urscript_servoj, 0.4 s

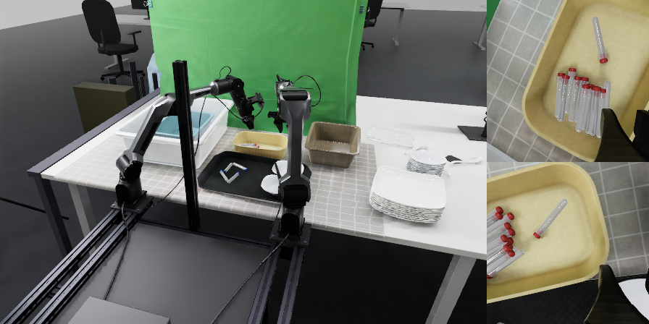R joints 16 105 -88 -7 58 31, 424 -193 155, 33 -2 -94, -18 -98 -5, 31. L joints -40 128 -126 2 67 27, 435 -38 157, 33 -23 -91, -87 -45 -20, 20. Camera -906 -398 774, 83 24 -50, 28 -96 0
servoj([0.2815, 1.8340, -1.5305, -0.1238, 1.0080, 0.5362]) # right
rq_move(176) # right
servoj([-0.6902, 2.2337, -2.1975, 0.0278, 1.1779, 0.4668]) # left
rq_move(204) # left

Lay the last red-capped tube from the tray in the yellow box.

servoj([0.2820, 1.8285, -1.5430, -0.1127, 1.0232, 0.5336]) # right
rq_move(174) # right
rq_move(202) # left
